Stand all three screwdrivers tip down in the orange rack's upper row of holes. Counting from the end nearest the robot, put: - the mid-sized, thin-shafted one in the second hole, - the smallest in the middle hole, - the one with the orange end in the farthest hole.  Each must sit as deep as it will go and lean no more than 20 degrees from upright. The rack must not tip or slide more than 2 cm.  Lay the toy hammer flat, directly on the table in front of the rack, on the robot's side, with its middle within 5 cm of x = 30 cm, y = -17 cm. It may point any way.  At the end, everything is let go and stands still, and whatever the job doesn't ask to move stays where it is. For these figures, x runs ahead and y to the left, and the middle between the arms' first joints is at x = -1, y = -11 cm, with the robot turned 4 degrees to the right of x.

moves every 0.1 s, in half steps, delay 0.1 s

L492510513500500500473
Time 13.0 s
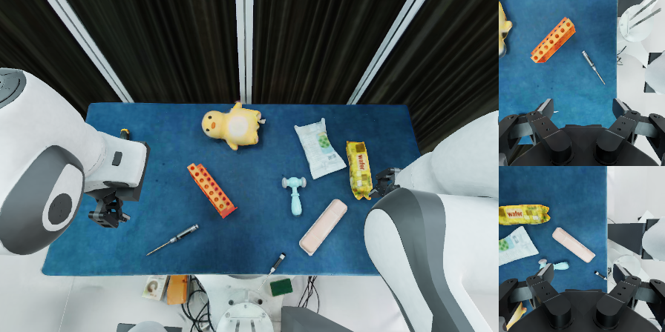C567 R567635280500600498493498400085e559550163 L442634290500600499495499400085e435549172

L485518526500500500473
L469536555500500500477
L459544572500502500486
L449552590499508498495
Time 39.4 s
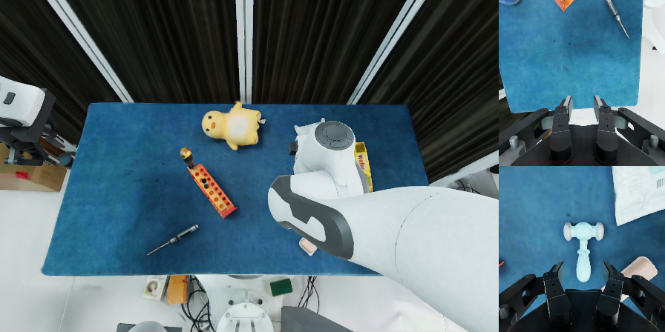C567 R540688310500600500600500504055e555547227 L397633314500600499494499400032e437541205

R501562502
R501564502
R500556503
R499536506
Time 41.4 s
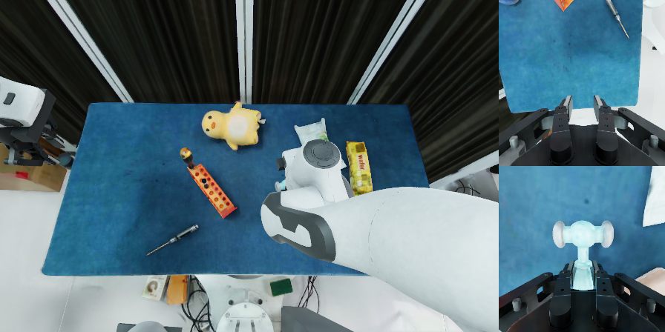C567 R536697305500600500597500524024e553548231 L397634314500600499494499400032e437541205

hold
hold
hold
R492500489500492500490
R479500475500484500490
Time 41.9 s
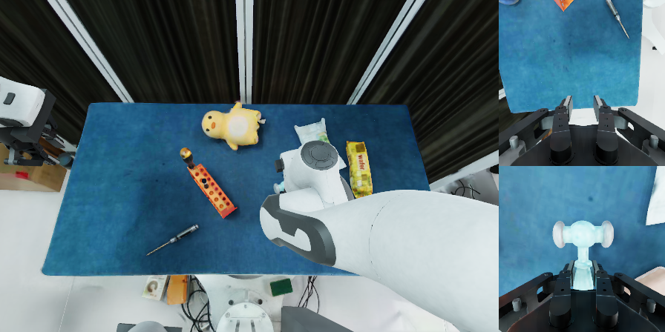C567 R535696304501600499596500527024e553548229 L397634314500600499494499400032e437541205

R455498449501474502490
R440496432501468502490
R430496415500462500490
R425498411500456500490
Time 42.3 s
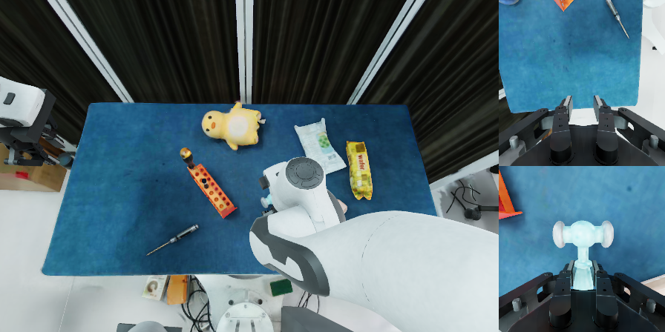C567 R526696293500600499589500546024e552546225 L397634314500600499494499400032e437541205

R439504431500458500490
R458512449501464502490
R484524482501476502490
R492532493500484500490
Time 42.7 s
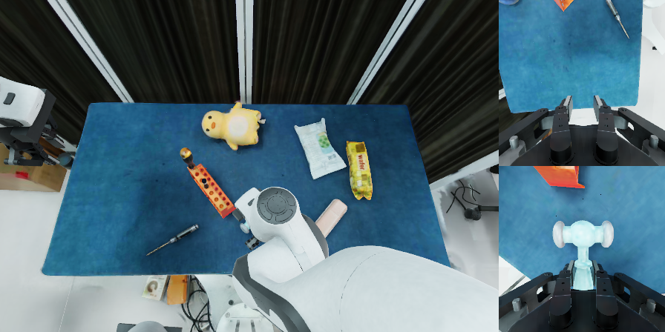C567 R514697280500600500572500570024e550545220 L397634314500600499494499400032e437541205

R497534500500490500490
R498530504
R501520504
R501516502
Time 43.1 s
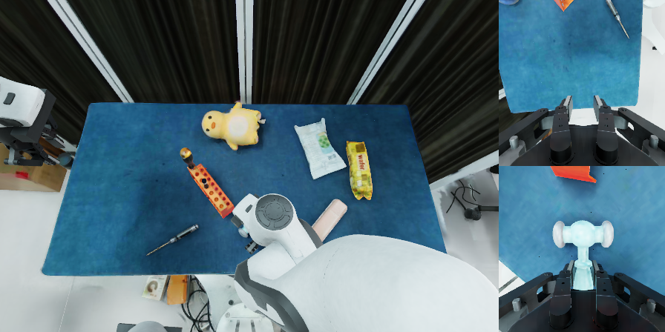C567 R514703279500600500567500574024e548547226 L397634314500600499494499400032e437541205

R500506503
hold
hold
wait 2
R498502501500500500520
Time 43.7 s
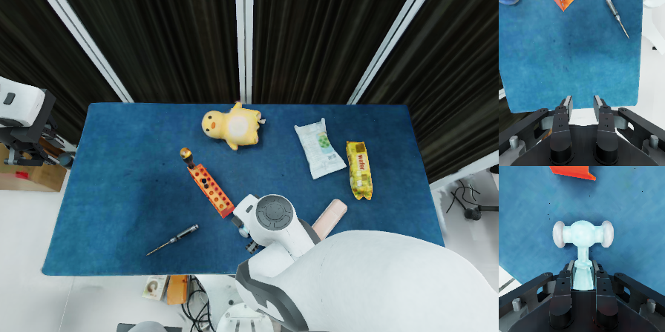C567 R514704279500600500567500574024e547548227 L397634314500600499494499400032e437541205

R498502501500500500520
R500500500500500500520
R500498500500500500514
R500482500500500500505
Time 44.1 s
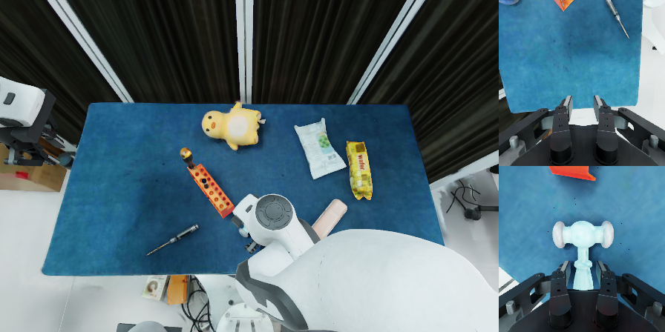C567 R514705279500600500567500574039e547548228 L397634314500600499494499400032e437541205

R499464498
R499442496500494500500
R499434496501488502500
R487434499501474504500
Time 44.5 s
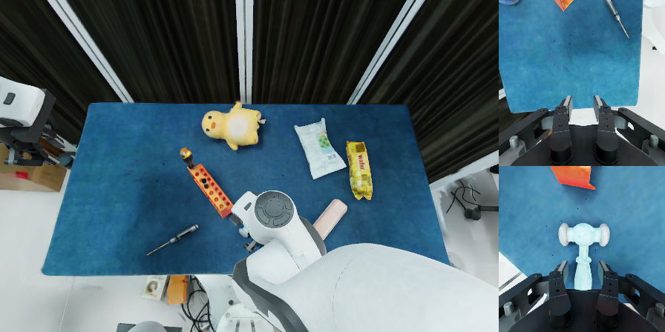C567 R513698280500600501566500575044e550545221 L397634314500600499494499400032e437541205

R474438502503460508500
R442442506503452510500
R420442509503446510500
R399454515501444512500
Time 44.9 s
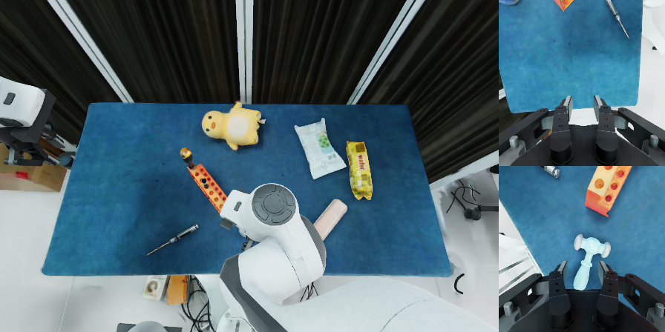C567 R505684281494600503538499592044e553543209 L397634314500600499494499400032e437541205

R393466517501446512500
R390490516498446511500
R386500514498446511500
R392514515497446512500
